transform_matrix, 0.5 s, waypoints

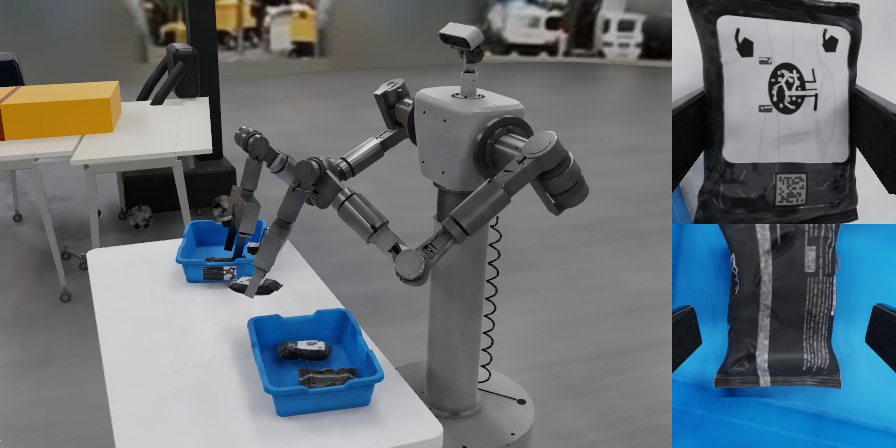R 615 -198 52, 27 -2 -96, -6 -100 1, 94. L 652 142 102, 36 -20 -91, -51 -86 -1, 66. Base. Camera 1123 1793 881, -36 -87 -34, -92 38 0
right matrix: 0.961 -0.060 0.269 0.615 -0.056 -0.998 -0.021 -0.198 0.269 0.005 -0.963 0.052; gripper: 0.094
left matrix: 0.783 -0.506 0.362 0.652 -0.464 -0.862 -0.203 0.142 0.415 -0.009 -0.910 0.102; gripper: 0.066
base: 0.000 0.000 0.000

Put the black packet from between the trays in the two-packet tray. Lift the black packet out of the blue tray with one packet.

right matrix: 0.961 -0.058 0.272 0.615 -0.055 -0.998 -0.021 -0.196 0.273 0.005 -0.962 0.017
left matrix: 0.783 -0.507 0.362 0.652 -0.464 -0.862 -0.203 0.142 0.415 -0.009 -0.910 0.102; gripper: 0.060
base: 0.000 0.000 -0.001
